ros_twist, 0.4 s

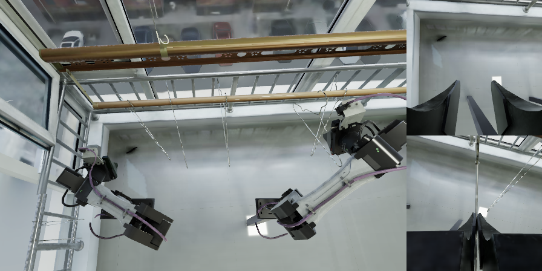R 186 -384 306, 76 19 -62, 28 -96 4, 2. L 164 383 61, 83 -4 -56, 3 -99 13, 42. Camera -119 -6 1031, 39 1 -92, 0 -100 -1

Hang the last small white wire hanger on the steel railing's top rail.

right_twist: {linear: {x: 0.005, y: 0.093, z: -0.010}, angular: {x: 0.07, y: -0.07, z: 0.45}}
right_gripper: {position: 0.000}
left_twist: {linear: {x: 0.022, y: -0.101, z: 0.084}, angular: {x: 0.01, y: -0.19, z: -0.45}}
left_gripper: {position: 0.043}
